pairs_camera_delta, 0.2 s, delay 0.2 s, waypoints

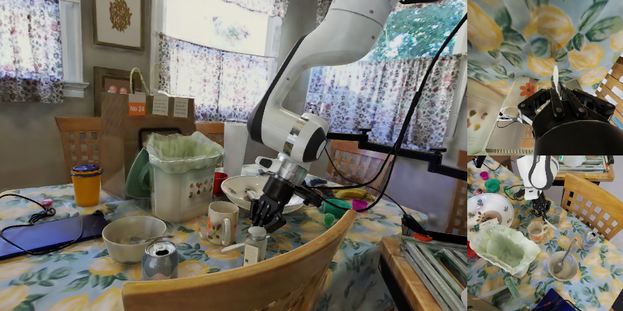R 53 211 716, -47 88 1, 45 25 -86, 13. Camera 408, 8 -97 -22

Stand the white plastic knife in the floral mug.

position x=+14 y=-39 z=-21 rotation rx=-0.6 ry=+0.4 rz=-0.2 grip=-12
